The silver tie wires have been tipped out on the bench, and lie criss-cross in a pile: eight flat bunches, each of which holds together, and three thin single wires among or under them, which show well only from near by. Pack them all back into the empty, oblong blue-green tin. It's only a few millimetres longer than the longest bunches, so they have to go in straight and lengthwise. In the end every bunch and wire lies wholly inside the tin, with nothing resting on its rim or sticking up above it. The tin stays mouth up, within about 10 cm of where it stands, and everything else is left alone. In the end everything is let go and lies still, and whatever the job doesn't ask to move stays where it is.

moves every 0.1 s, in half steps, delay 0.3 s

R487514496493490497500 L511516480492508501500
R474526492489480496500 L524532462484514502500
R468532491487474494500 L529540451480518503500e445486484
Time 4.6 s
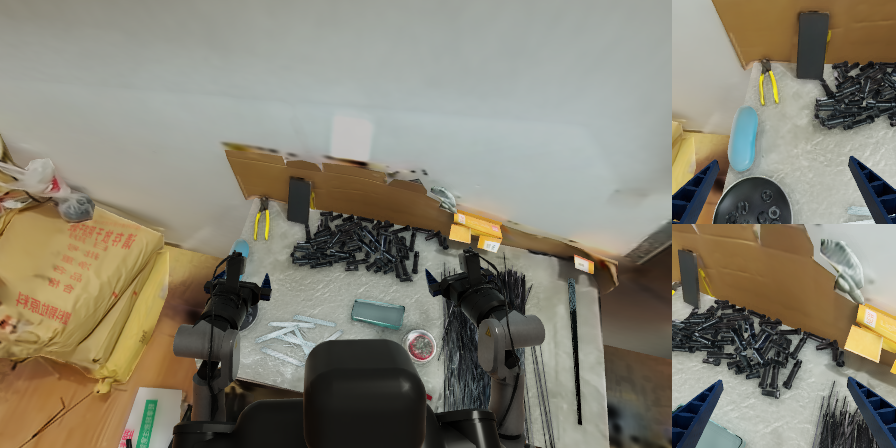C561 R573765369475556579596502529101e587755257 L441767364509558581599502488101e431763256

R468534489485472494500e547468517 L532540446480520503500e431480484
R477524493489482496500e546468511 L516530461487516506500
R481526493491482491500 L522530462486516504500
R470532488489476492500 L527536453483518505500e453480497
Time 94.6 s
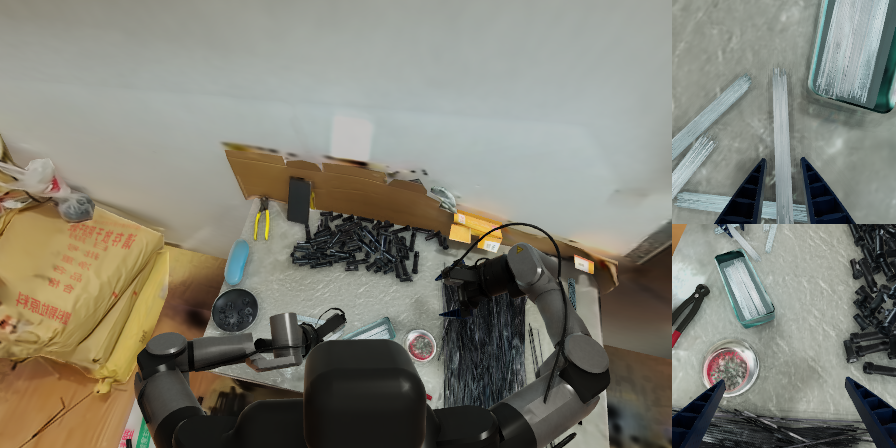C561 R572787355441581500501500600098e610710292 L491824330530593523561500421027e412736298

L498504502500498502486
L498504502500498502489
L498502500500500500489
L496502501500500500489
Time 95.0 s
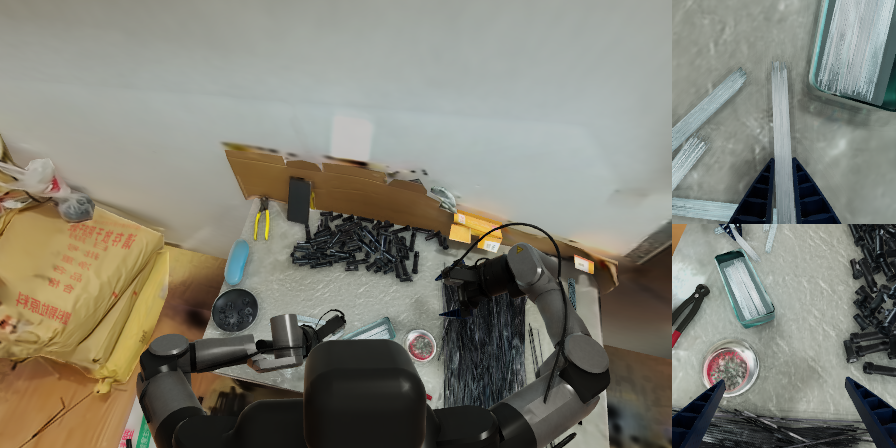C561 R572787355441581500501500600098e610710292 L491826330529593522561500421013e413737297

L496472503504500497490
L498438500505500493490
L531434505507514491490
L558448511505528493490e518488524
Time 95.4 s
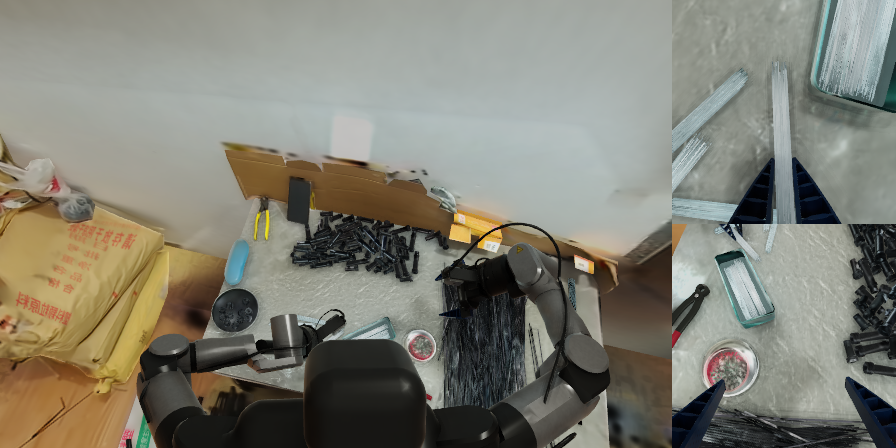C561 R572787355441581500501500600098e610710292 L490826330529593523561500421013e413737297

L546470507503520495490
L513488508
hold
hold
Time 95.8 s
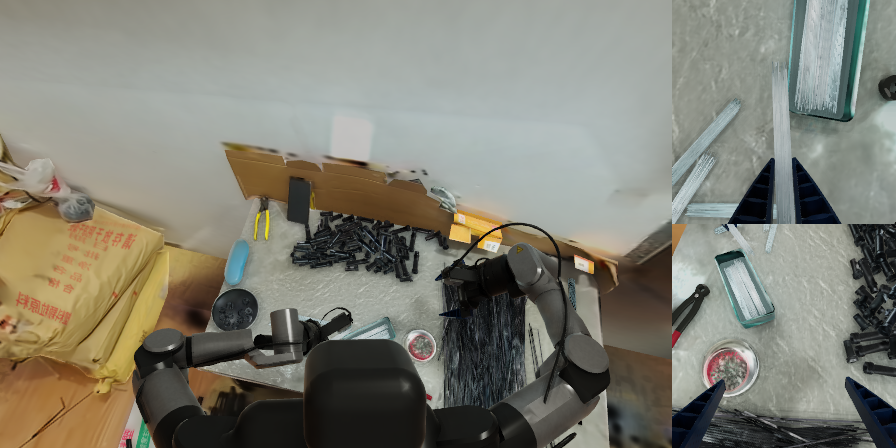C561 R572787355441581500501500600098e610710292 L496816331536591521552500414013e411734299

hold
L531498503495504493490
L561498505487510484490
L557496505490508485490
L552496508492506487490
L559496503490508485490
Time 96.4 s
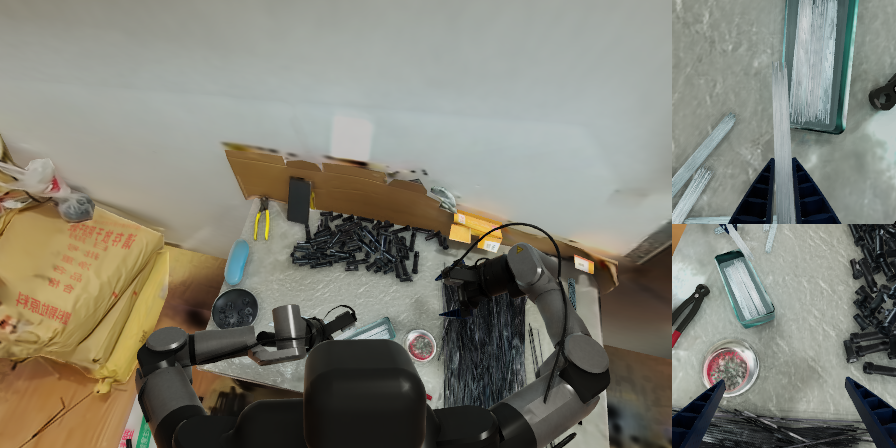C561 R572787355441581500501500600098e610710292 L503815331542589515547493412013e414734301

L557496505490508485490
L533498505495504493490
L527498504495502495490
L531496501495504493490
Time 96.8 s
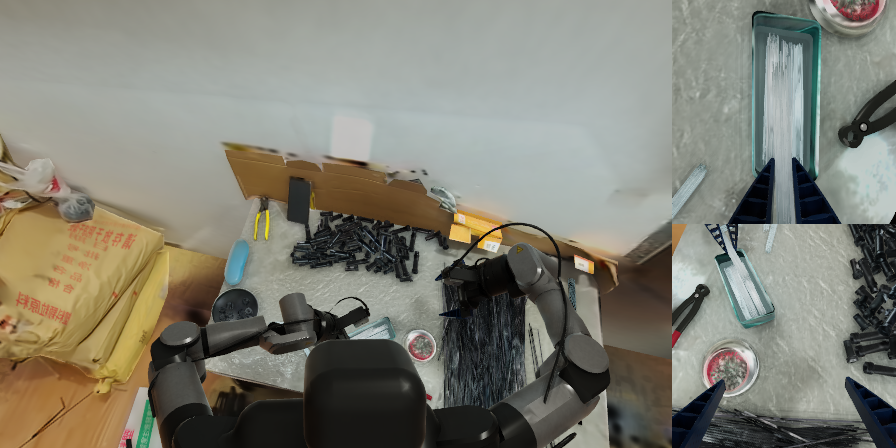C561 R572787355441581500501500600098e610710292 L513815331551586507541483411013e420735304

L531496503495504493490
L525498504495502495490
L521498503497502494490e516512498
L516496501e514510496
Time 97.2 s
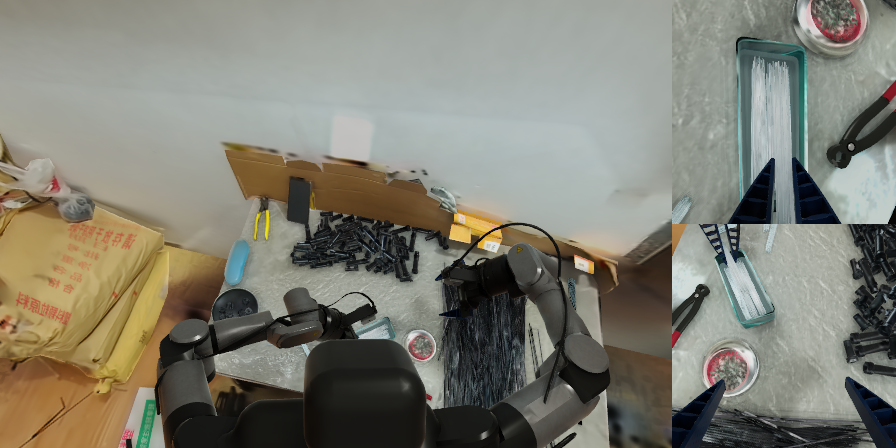C561 R572787355441581500501500600098e610710292 L518815332554584503539478411013e424736305

L514500498495500497490
L516500500
L514498500495502497490
L514496500
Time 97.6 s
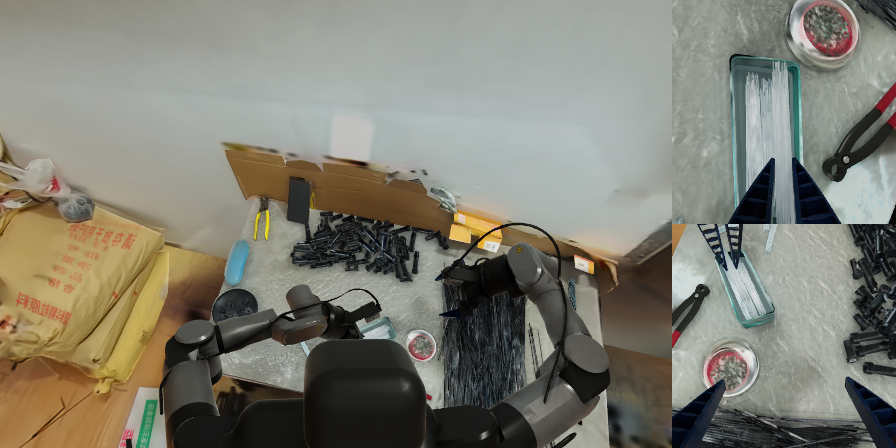C561 R572787355441581500501500600098e610710292 L522814332556583500537475411013e427737305

L509498503
L506498501
hold
hold
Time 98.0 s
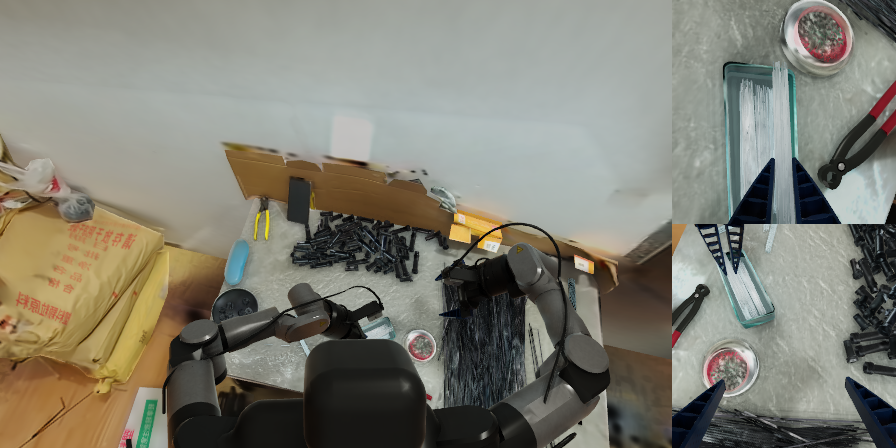C561 R572787355441581500501500600098e610710292 L524814332557582498536473411013e429737305

hold
hold
hold
hold
hold
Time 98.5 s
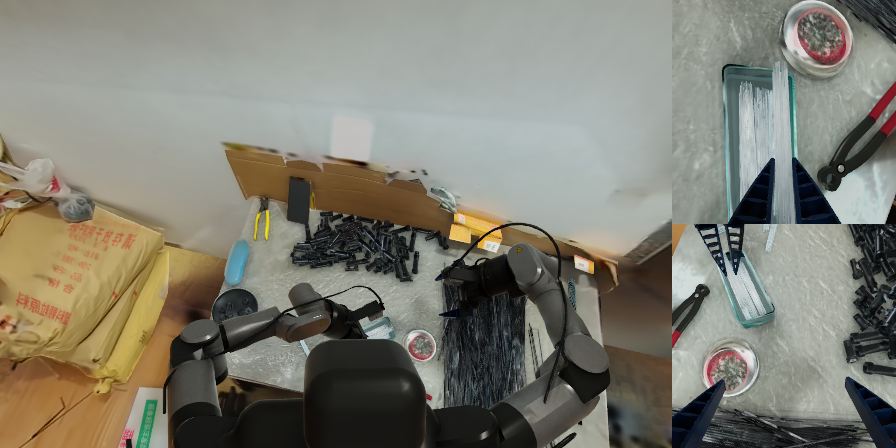C561 R572787355441581500501500600098e610710292 L524814332558582498536473411013e430737305

L504510501
L506518501
L502524498
L495526495
L491526493498502502490
L491520493
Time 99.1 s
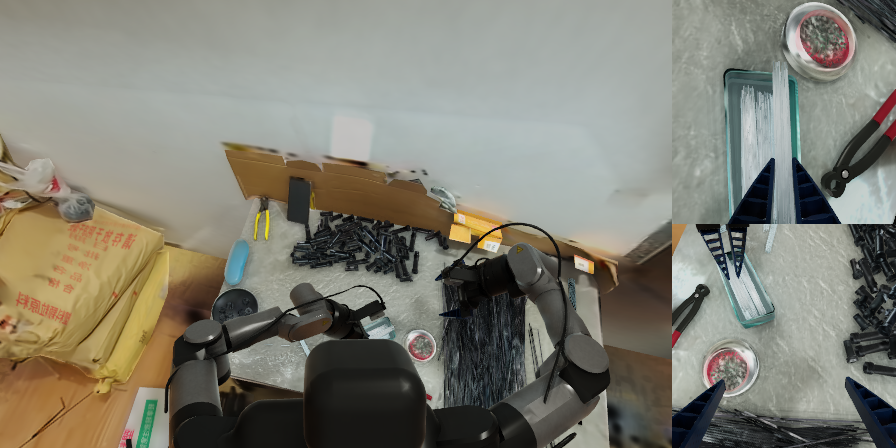C561 R572787355441581500501500600098e610710292 L525816333558582498536473411013e431738305

L493514493
L497514494497500505490
L497514496495502509490
L500512498495504509490
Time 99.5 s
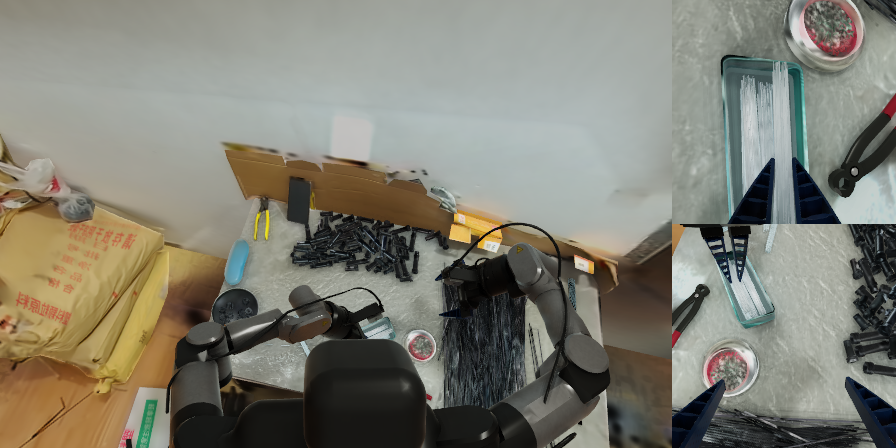C561 R572787355441581500501500600098e610710292 L524820332557582497535473410013e432739305

L500512500497504509490
L500514498498502510490
L500510498499502506514
L500504500500502502506
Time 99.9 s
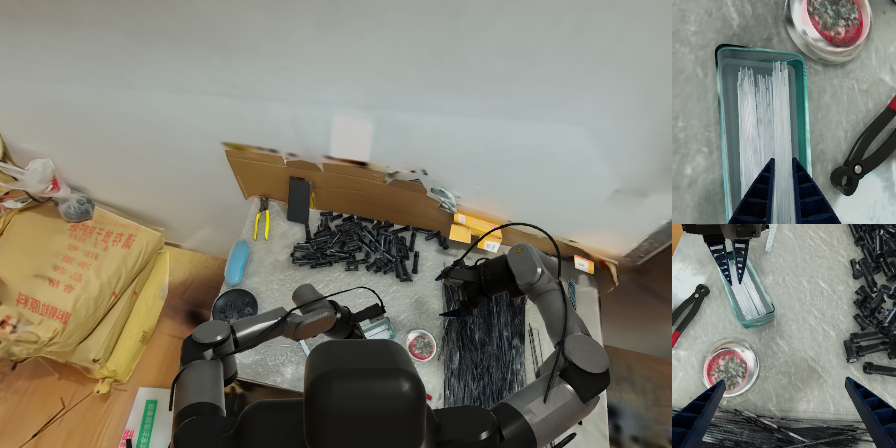C561 R572787355441581500501500600098e610710292 L523822332553585494535472411013e435739305

hold
hold
hold
hold
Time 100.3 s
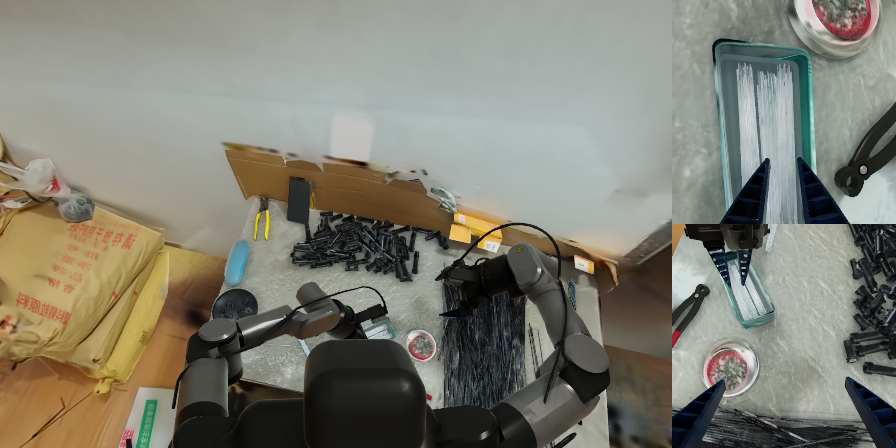C561 R572787355441581500501500600098e610710292 L524823332550586493535473410019e438738306

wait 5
L497478505
L496458511
L473454520504506499500
L449464522506510501500
L458482517504506501500
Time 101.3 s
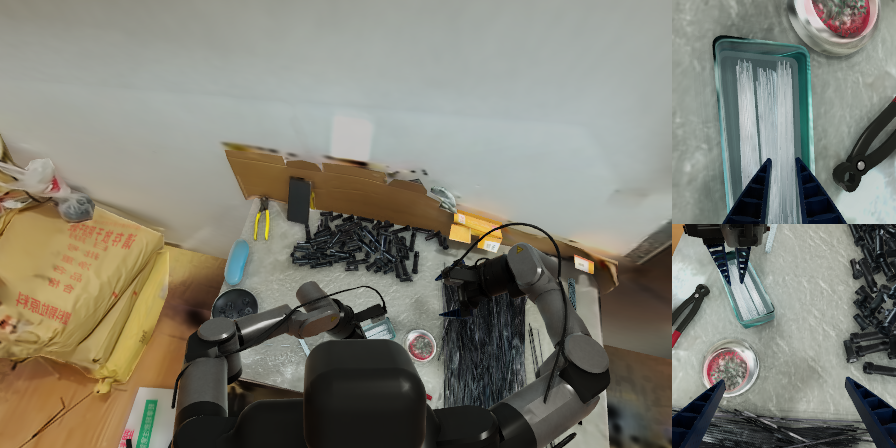C561 R572787355441581500501500600098e610710292 L523822332549587493535473411018e437738307

L459490512506508501500
L445494511508514501500
L435498514509512503500
L437498512509512503500
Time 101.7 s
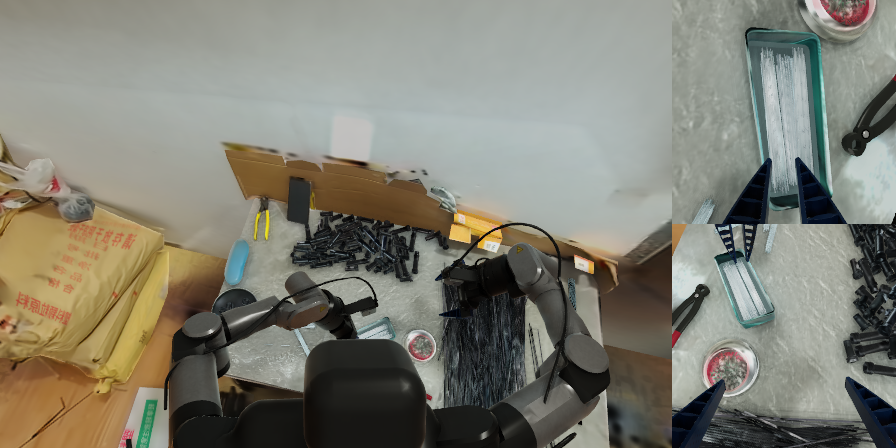C561 R572787355441581500501500600098e610710292 L514816336548588493529477407018e429733308

L435498512508514501500
L435500514506512501500e461500482
L435498512508512501506e463502482
L433498514510514500506
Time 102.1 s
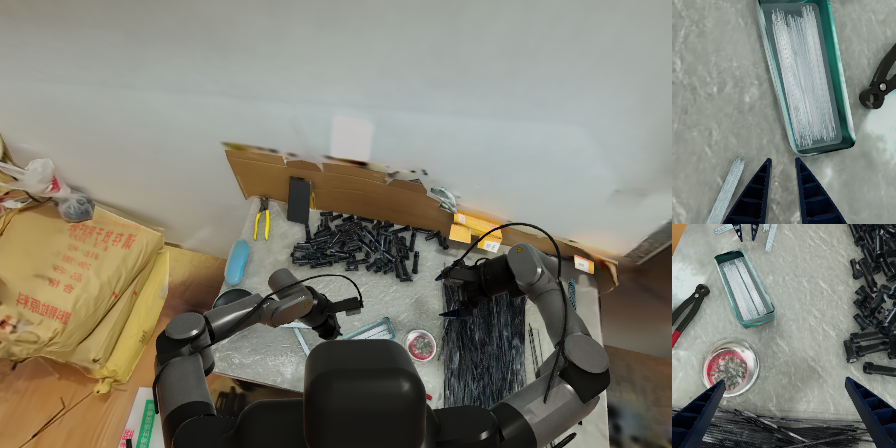C561 R572787355441581500501500600098e610710292 L502816339546589494521483404018e422731307

L433500514509512503500
L435498512508512501500
L433498512508514501500
L437500512506512501500
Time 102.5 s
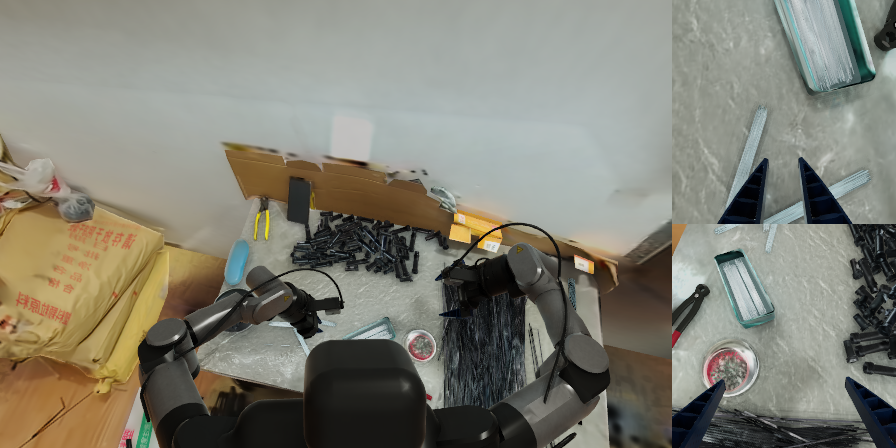C561 R572787355441581500501500600098e610710292 L488816342544590495511489401023e414730304

L463500510504506499500
L467500509504504501500
L469500507504504499500
L465500508504504499500e486504486
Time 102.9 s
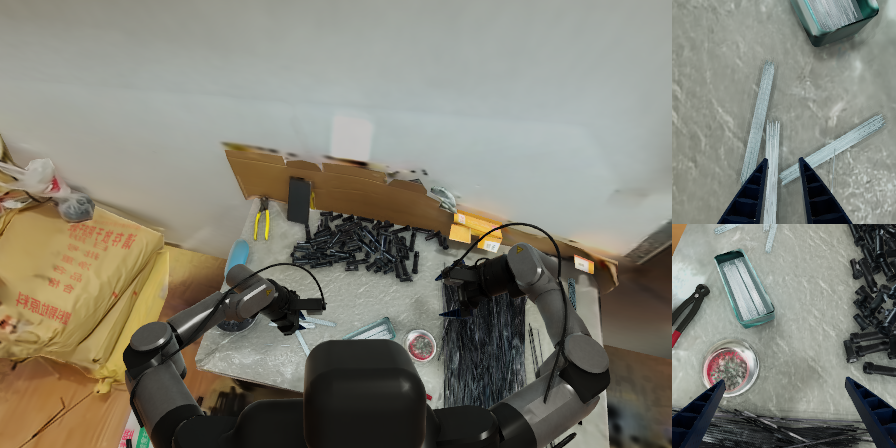C561 R572787355441581500501500600098e610710292 L475816345543590496501495400024e408728301

L471500507504504499500
L479500505
L481500505502502502500
L484500502
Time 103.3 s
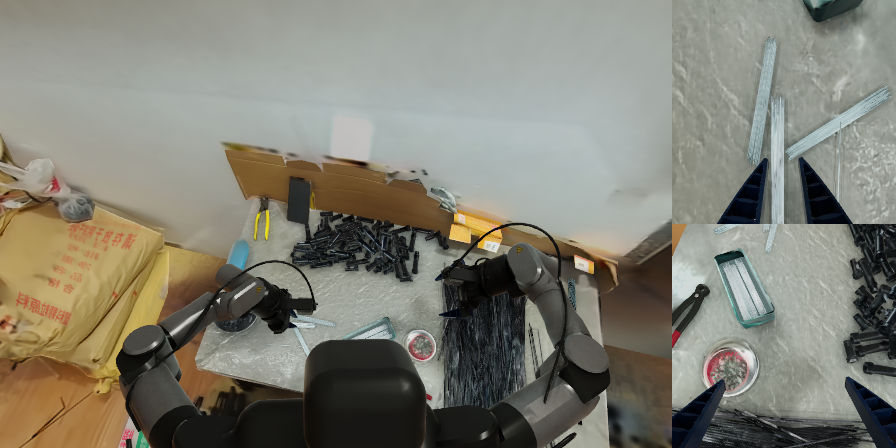C561 R572787355441581500501500600098e610710292 L470816346543590497497498400024e406728300

L484500504
L484500504502502500500
L484500504
L488500502
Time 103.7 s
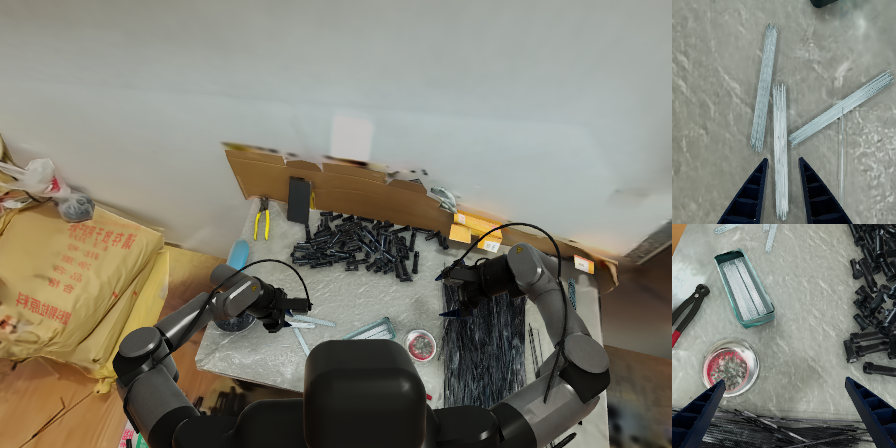C561 R572787355441581500501500600098e610710292 L467816347542591497496499400024e405728299

L492500501
L496502501
hold
hold
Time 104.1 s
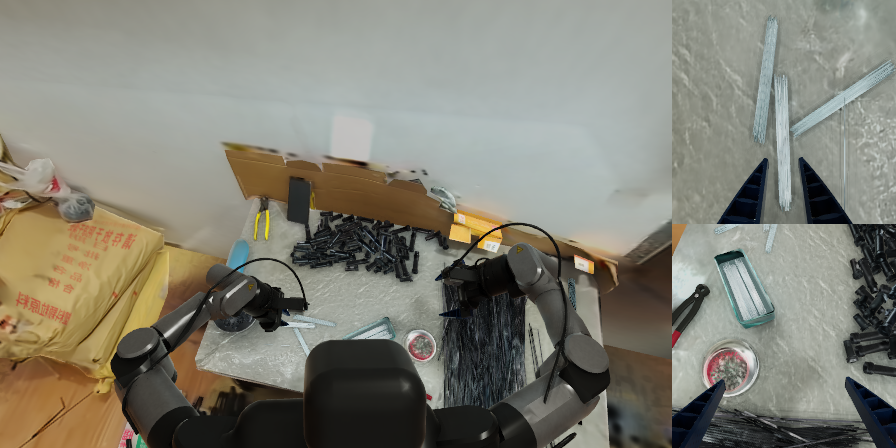C561 R572787355441581500501500600098e610710292 L465816347542591497494500400024e404727298

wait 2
L500520500
L500542500
L500550498
L498546498
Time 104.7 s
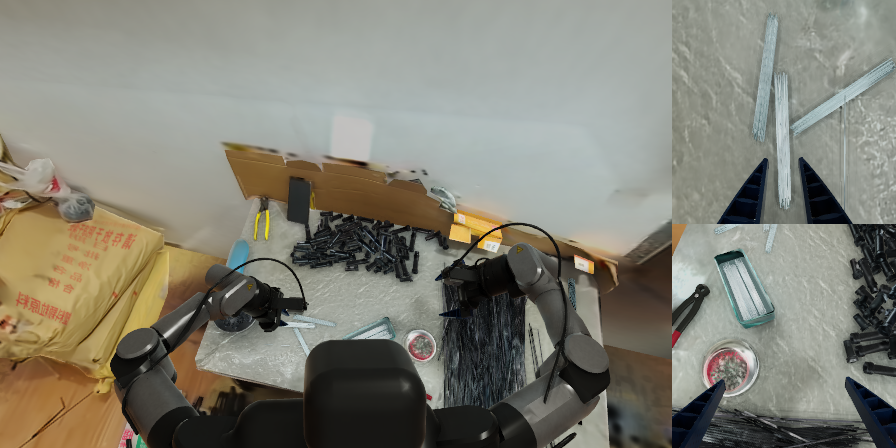C561 R572787355441581500501500600098e610710292 L464816347542591498495500400024e405728298

L500534498
L500526498
L500514498500500500477
L500506498500500500477
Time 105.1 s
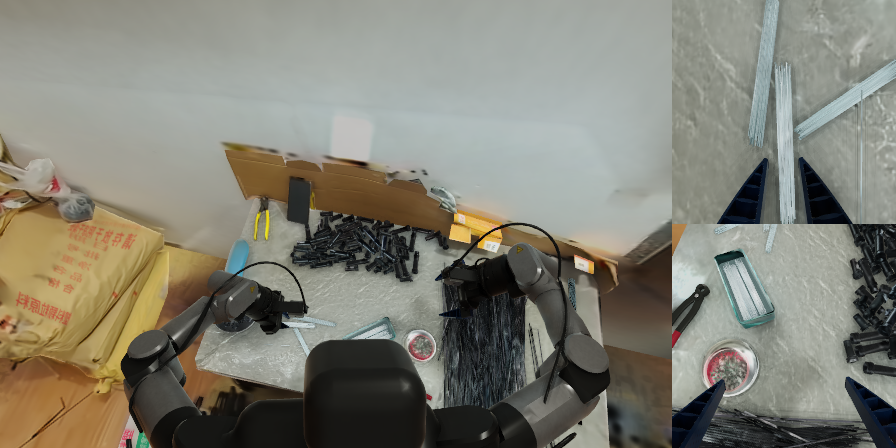C561 R572787355441581500501500600098e610710292 L464825348542591498495500400024e408732298

L500502498500500500489
L500502498500500500489
L500502498500500500489
L500482498
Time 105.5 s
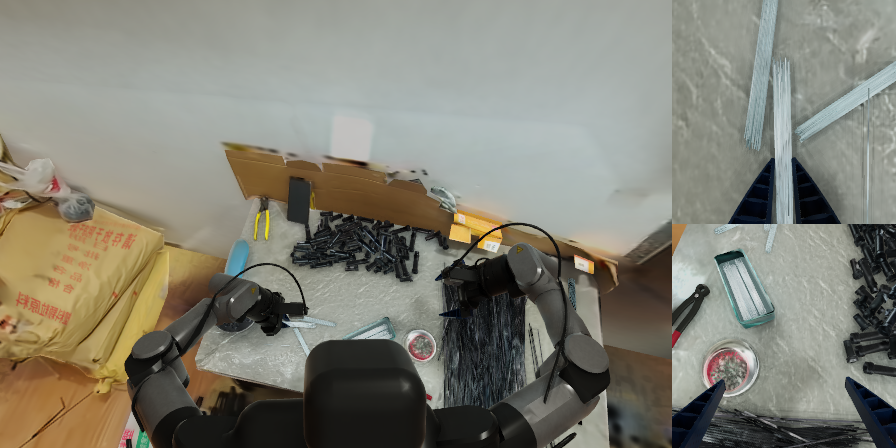C561 R572787355441581500501500600098e610710292 L464827348542590498495500400012e409733298

L500464498
L506446497
L512436498502498500490
L518454497502494500490
L519480495502492500490
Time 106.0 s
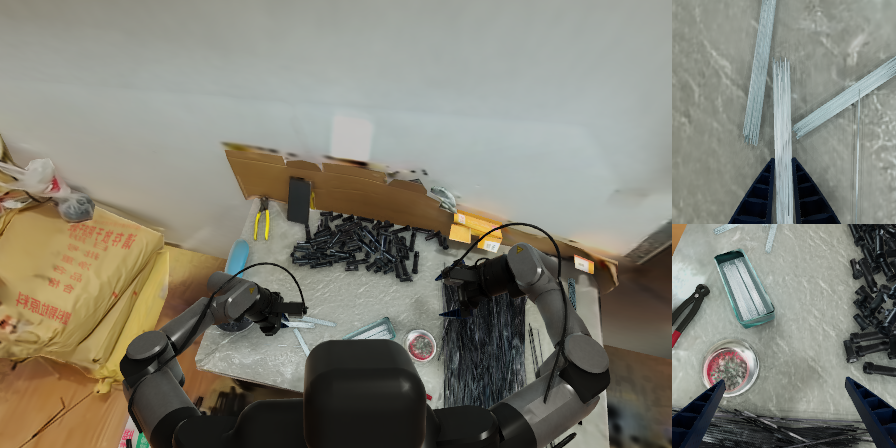C561 R572787355441581500501500600098e610710292 L464823347542591497496499400012e407731298

L519492493502494500490e496508490
L513496490500496500490
L515494492500496500490
L515494494500496500490
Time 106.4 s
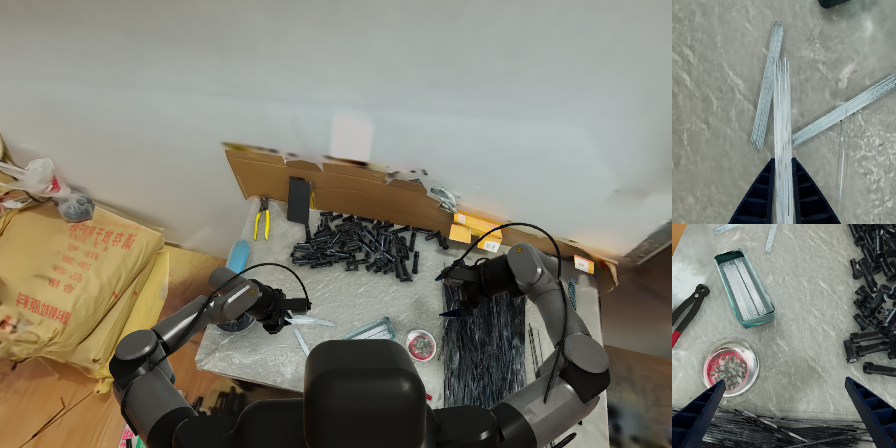C561 R572787355441581500501500600098e610710292 L467816346542591501502500400012e403728297

L515496494502496500490
L513496492502496500490
L509498493
L504498497
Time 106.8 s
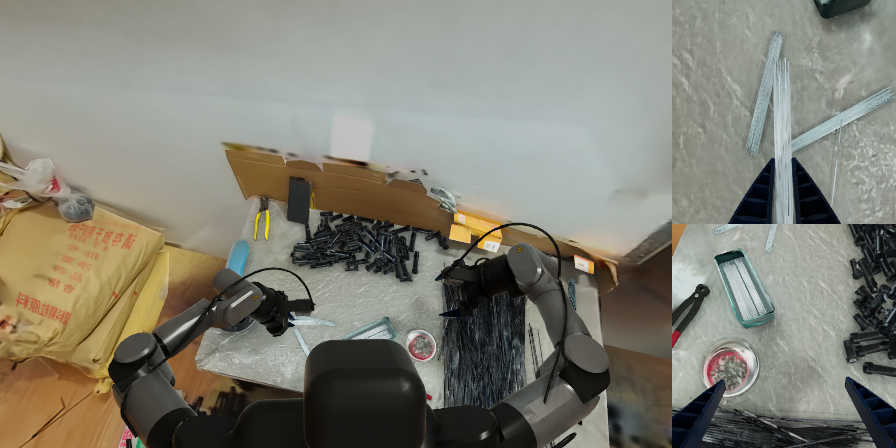C561 R572787355441581500501500600098e610710292 L469815345542591502506500400012e403729296

hold
hold
hold
L529500493500494498490
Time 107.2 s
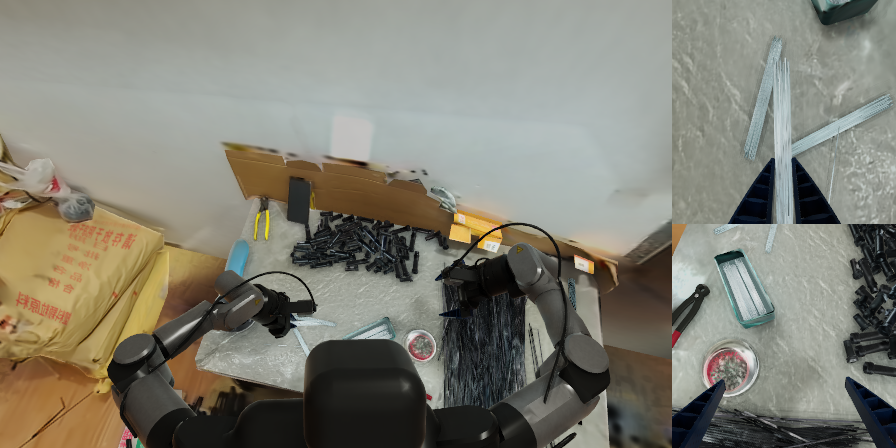C561 R572787355441581500501500600098e610710292 L470815344542591503507500400012e403729296

L559498489499488496490
L557498487499494496490
L555498487501494496490
L563498490501490496490
L573496485501490494490
L571498485501490494490
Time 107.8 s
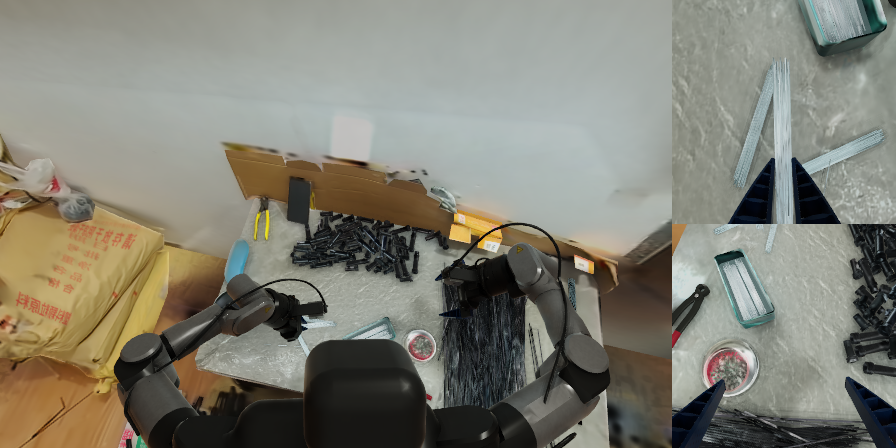C561 R572787355441581500501500600098e610710292 L479815342543590506514500401012e405731297

L573498485501490494490
L576498482501488494490
L547498489502494498490e527526494
L548500486500494498490e529528493
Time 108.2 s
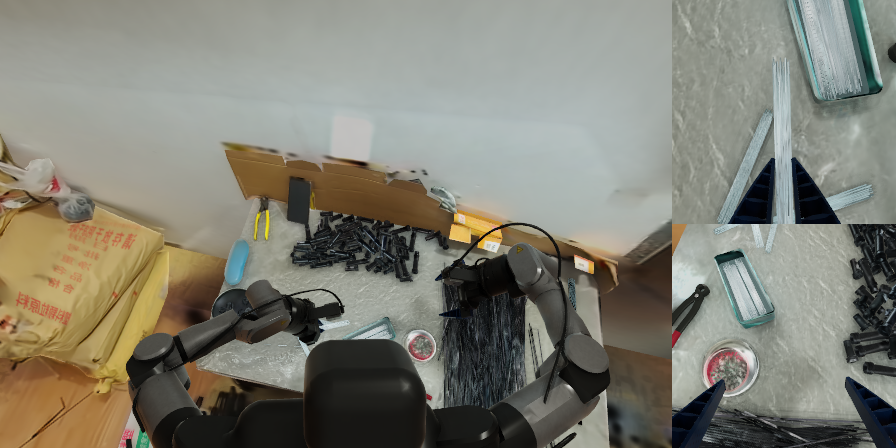C561 R572787355441581500501500600098e610710292 L494814340546588511524500403012e411736297

L561498490501488496490
L573496487501490494490
L547500487499494496490
L539500490500494498490
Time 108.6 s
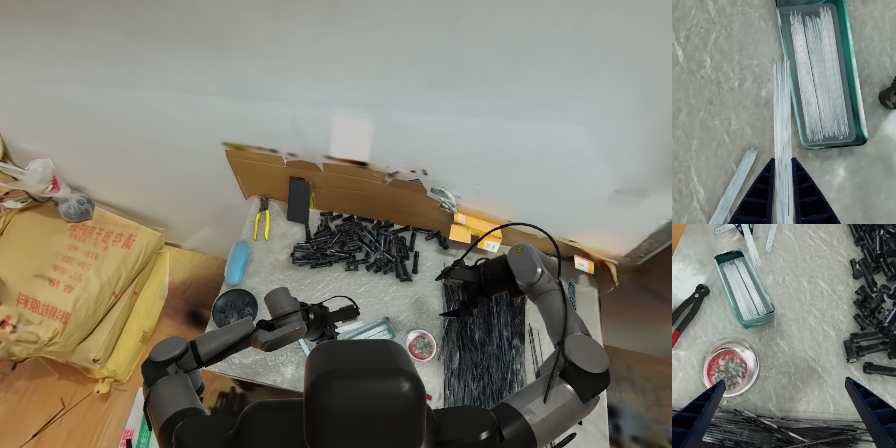C561 R572787355441581500501500600098e610710292 L503814339546587515530500405012e416740297

L533502493502492498490
L535500492502494498490
L527502494
L525500494500498498490
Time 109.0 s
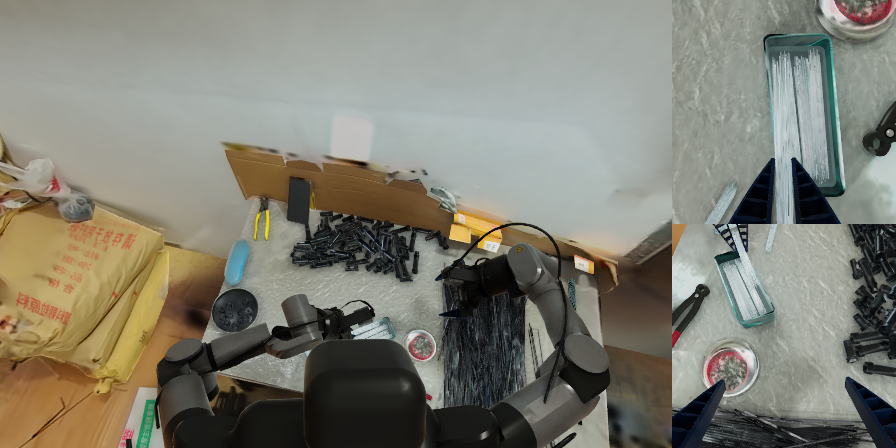C561 R572787355441581500501500600098e610710292 L514814337548586519536500407012e423744297

L516502500
L512502498500496500490
L512502498
L512502496
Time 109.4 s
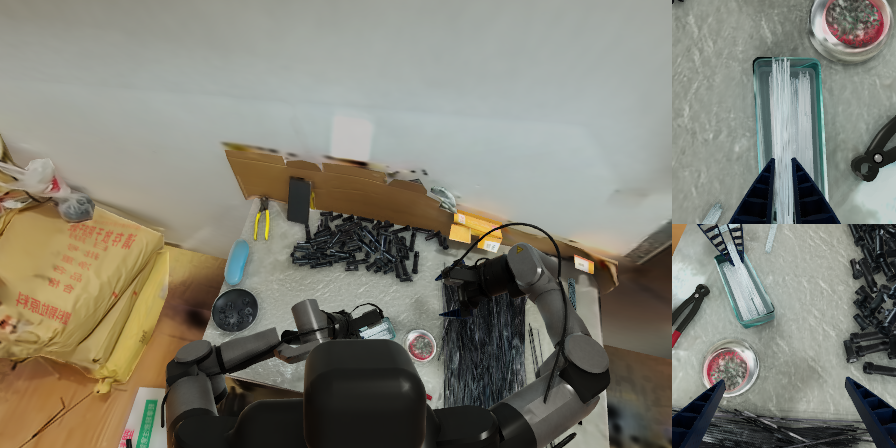C561 R572787355441581500501500600098e610710292 L519814335549585520538500408012e427746296

L512502498500498500490
L510504500500496500490
L506504499
L500504498
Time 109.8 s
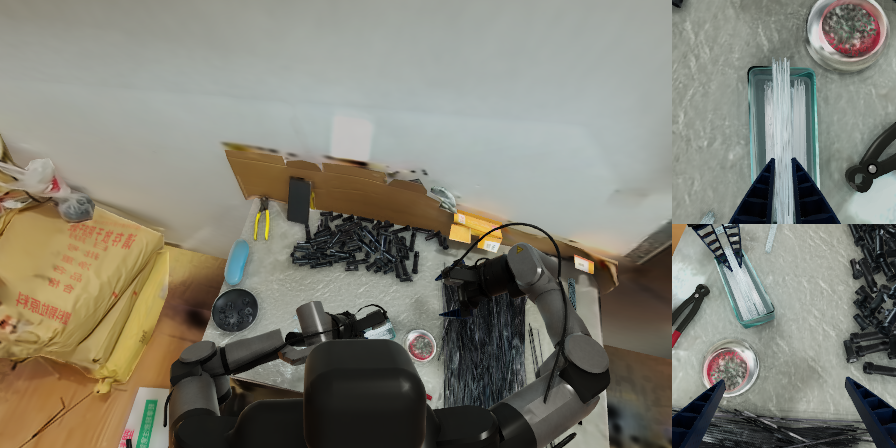C561 R572787355441581500501500600098e610710292 L522813335549585521540500408012e429747296

L498504500
hold
hold
hold
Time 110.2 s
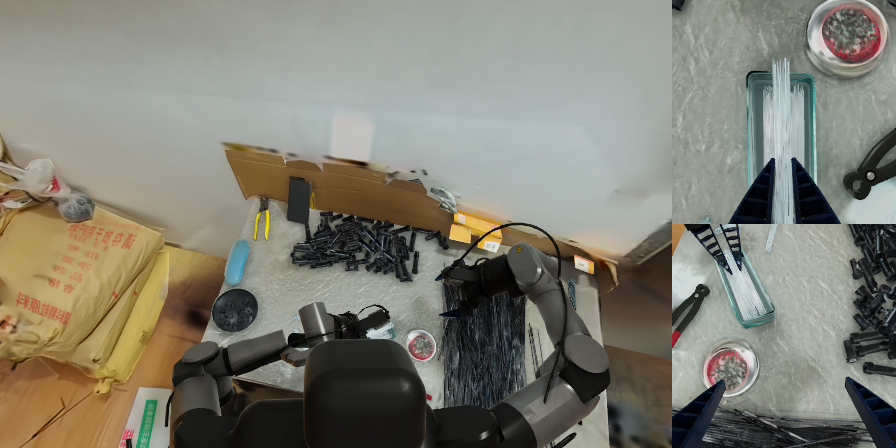C561 R572787355441581500501500600098e610710292 L523814335549585522541500409012e430747296

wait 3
L498516500
L498526498
L498524498
L495516497
L491514495
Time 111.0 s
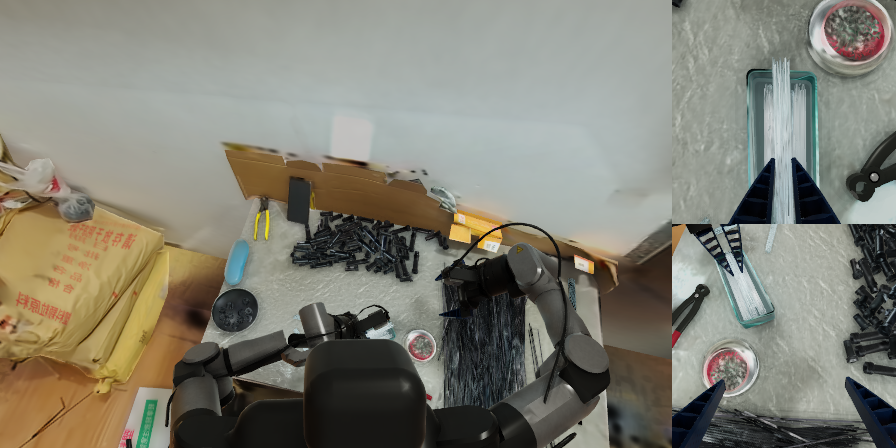C561 R572787355441581500501500600098e610710292 L523816335548585522541500409012e430748295

L491512495
L494510499499498504490
L498512502497498509490
L502510502495500509490
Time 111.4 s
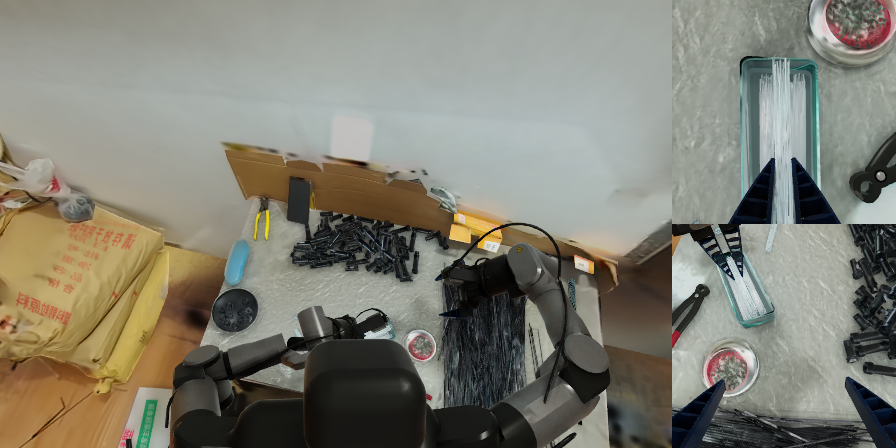C561 R572787355441581500501500600098e610710292 L522819334548585522541500409012e431749294

L502508502495502509490
L500510502496500511490
L500508502497500507490
L498504502498500502514
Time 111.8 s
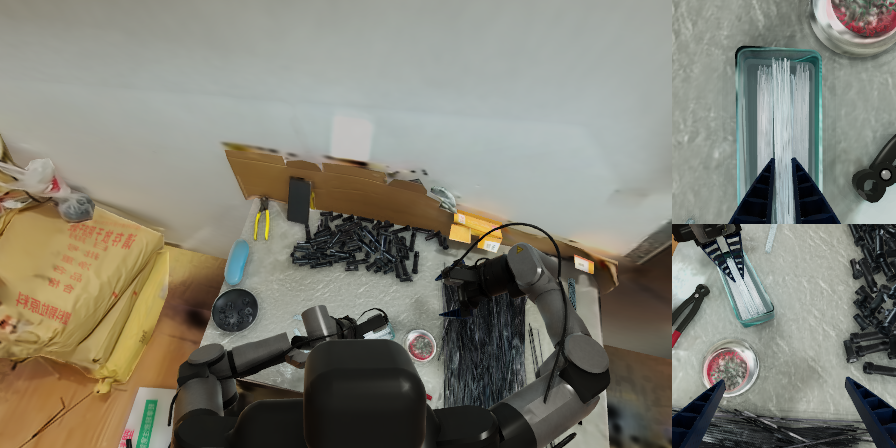C561 R572787355441581500501500600098e610710292 L521822334543588519541500409012e433749295

L496500503500500502506
hold
hold
hold
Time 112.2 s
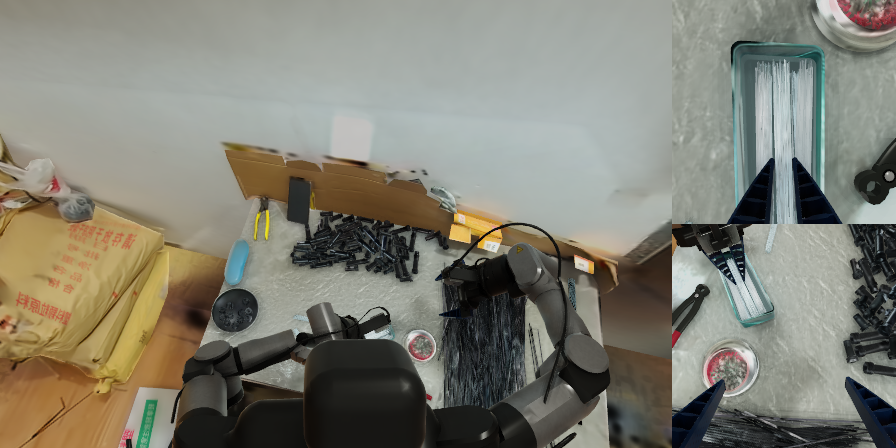C561 R572787355441581500501500600098e610710292 L521823334540590518542500409020e436748297

hold
hold
hold
hold
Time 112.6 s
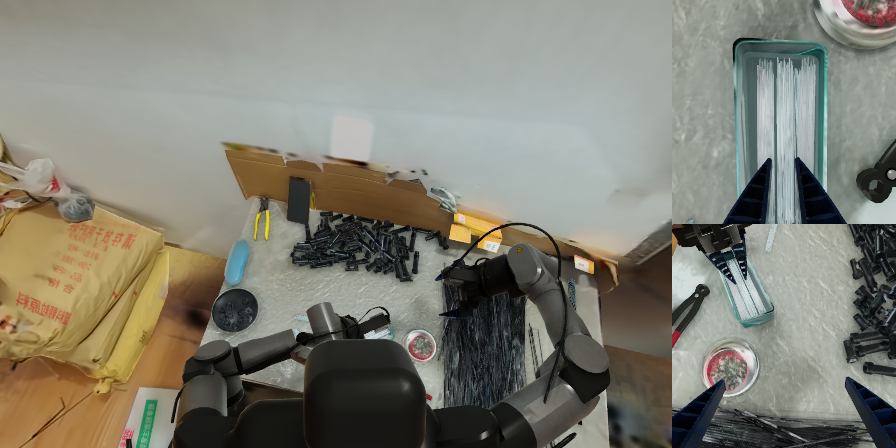C561 R572787355441581500501500600098e610710292 L521823334540590518541500409018e435748297

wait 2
L500476500
L498452500
L470458503502508498500
L439480501502516498500
L431496501500514500500
L437498498500514498500
L433500498500516498500
